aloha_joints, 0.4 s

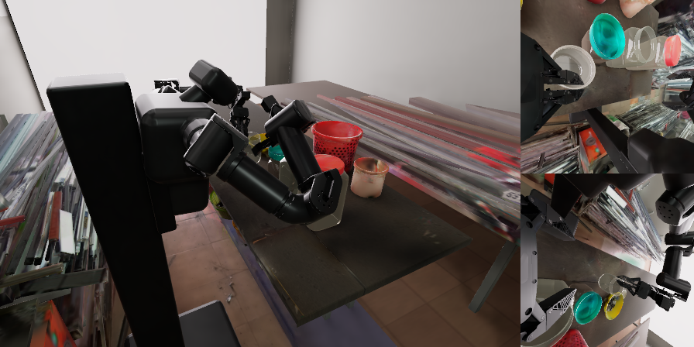R joints -54 -35 39 -146 -26 76 65, 284 48 283, -10 70 -71, 96 26 12, 103. L joints 34 80 38 -112 32 14 -90, 313 333 207, -15 -62 -77, -99 7 13, 10. Camera -174 -873 762, 38 78 -50, 90 -43 1
[0.598, 1.391, 0.670, -1.950, 0.554, 0.244, -1.564, 0.10, -0.949, -0.614, 0.679, -2.543, -0.460, 1.321, 1.129, 1.00]

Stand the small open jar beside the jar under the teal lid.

[0.179, 1.160, 0.351, -1.896, 0.424, 0.573, -1.391, 0.00, -0.949, -0.614, 0.679, -2.543, -0.460, 1.321, 1.129, 1.00]
